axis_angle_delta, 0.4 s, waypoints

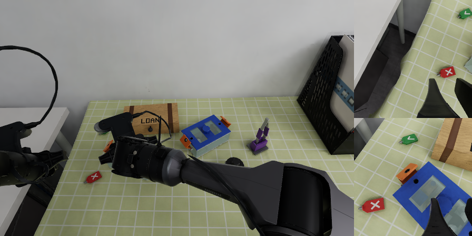R 332 193 100, 60 27 -75, 42 -91 0, 37. L 244 364 148, 47 14 -87, 38 -92 6, 26. Camera 13 42 567, 67 2 -74, 0 -100 -3

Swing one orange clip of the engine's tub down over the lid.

right position: -1.5 -3.1 3.2; rotation: -0.23 0.57 -0.79 1.9; gripper: 3.7
left position: 4.8 -2.8 -1.5; rotation: -0.78 0.49 -0.39 5.9; gripper: 1.3
